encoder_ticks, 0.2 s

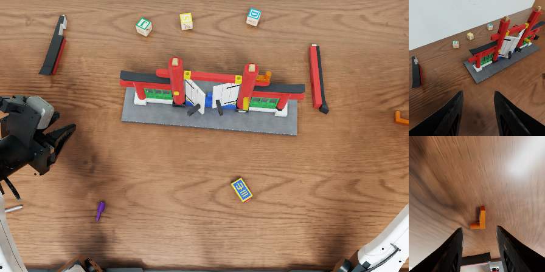R joints -37 147 135 -86 -13 65, 387 -506 57, 2 24 -97, -97 23 3, 42. L joints 36 70 52 -46 56 59, 288 293 220, 70 -51 -50, -59 -81 0, 41. Camera 31 37 885, 33 -1 -94, 1 -100 1
1623,3718,3583,1072,1903,2786,42,2455,2849,2643,1527,2690,2715,41

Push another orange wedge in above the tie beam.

1620,3721,3584,1072,1903,2798,43,2455,2849,2643,1527,2690,2715,41
